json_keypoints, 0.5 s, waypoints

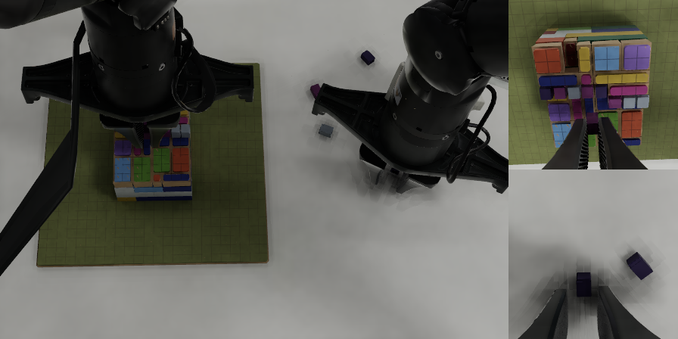R 271 -148 15, 0 2 -100, -45 -89 -2, 17. L 286 62 76, -2 0 -100, -1 -100 0, 6. Camera -22 14 680, 41 -6 -91, -4 -100 4
{"right": {"points": [270.9, -150.5, 134.7, 279.3, -131.9, 15.0, 262.7, -164.7, 14.4]}, "left": {"points": [289.4, 61.8, 195.8, 286.3, 48.6, 75.8, 286.5, 74.8, 75.8]}}

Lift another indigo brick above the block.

{"right": {"points": [270.5, -150.9, 142.3, 275.9, -138.5, 22.6, 266.4, -158.0, 22.1]}, "left": {"points": [289.4, 62.1, 195.8, 286.8, 51.2, 75.8, 286.9, 73.2, 75.8]}}
